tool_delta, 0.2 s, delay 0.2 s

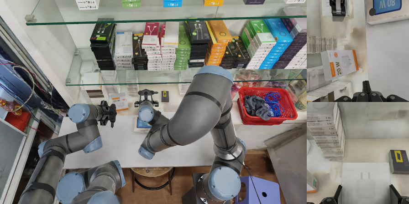R -52 963 626, -2 72 69, 100 1 2, 68. L -252 864 488, 13 87 48, -2 49 -87, 0. Camera 1127, -1 84 54, 100 1 0

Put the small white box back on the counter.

R497519651497472502460 L500500500500500500500
